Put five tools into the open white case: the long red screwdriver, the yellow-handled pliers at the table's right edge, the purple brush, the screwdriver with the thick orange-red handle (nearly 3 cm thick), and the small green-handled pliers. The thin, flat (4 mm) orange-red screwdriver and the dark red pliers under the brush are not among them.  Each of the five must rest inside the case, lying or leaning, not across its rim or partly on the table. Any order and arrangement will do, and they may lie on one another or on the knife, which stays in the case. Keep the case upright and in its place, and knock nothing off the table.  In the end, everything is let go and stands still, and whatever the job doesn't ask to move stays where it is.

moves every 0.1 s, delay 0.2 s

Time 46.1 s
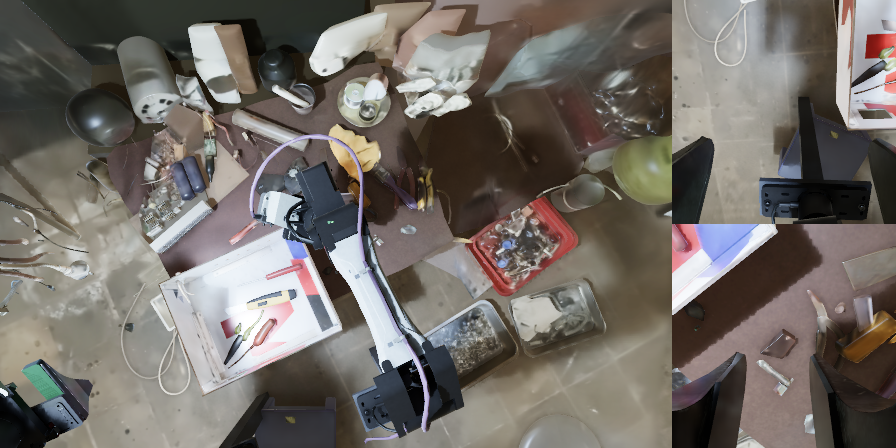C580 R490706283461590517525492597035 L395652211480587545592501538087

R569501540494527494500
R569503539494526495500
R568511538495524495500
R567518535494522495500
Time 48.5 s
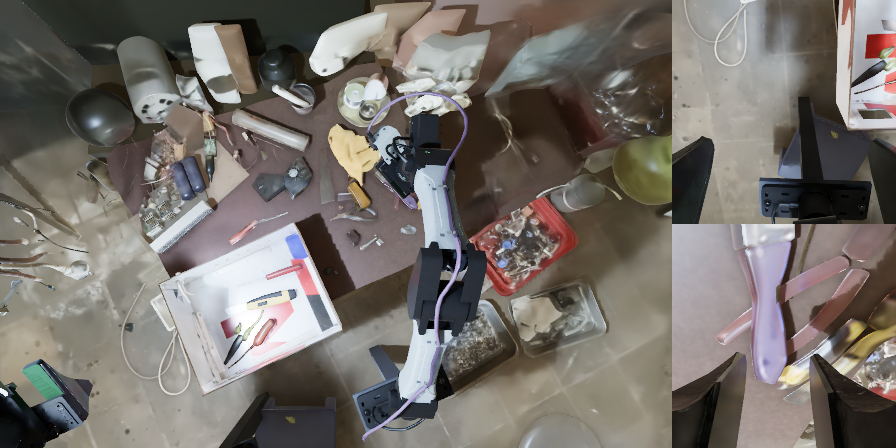C580 R540735313482595525573496568035 L395652211480587545592501538087

hold
hold
R499506497498499500512
R499513494497499500512
R499522492495500501507
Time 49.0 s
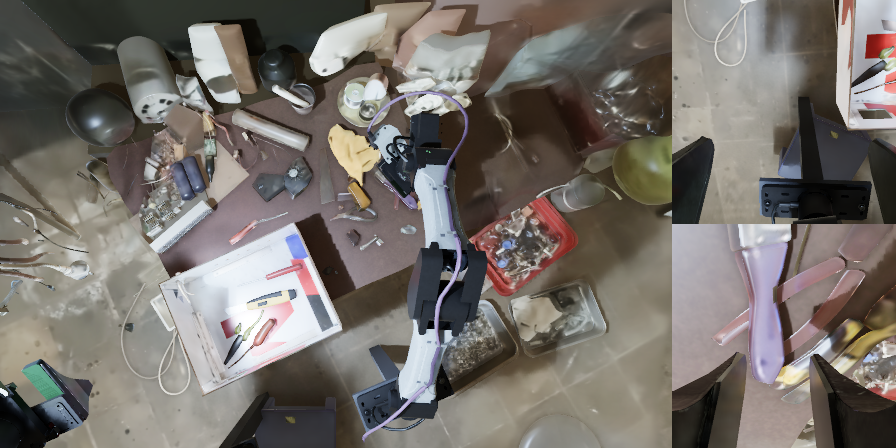C580 R540734313482595526573495568037 L395652211480587545592501538087

R499529491494500501500
R499531492494500501500
R499529494495499501500
R498523497
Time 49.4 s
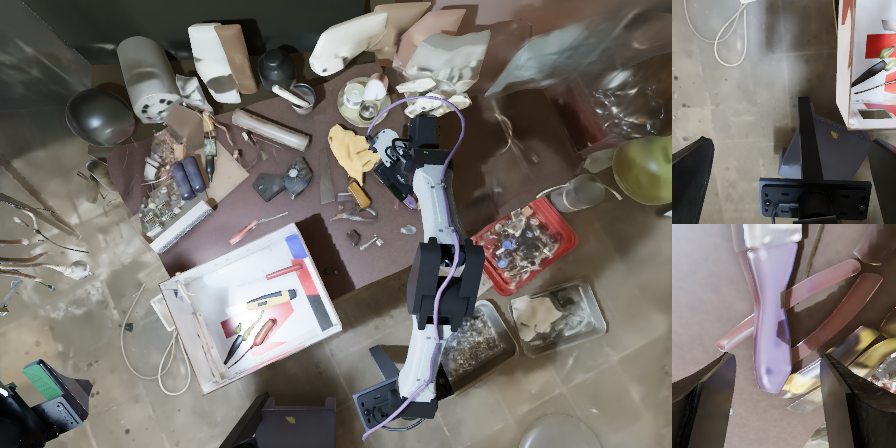C580 R540740312482596521573499568047 L395652211480587545592501538087

R499517500
R499511502
R499509502
R498507500
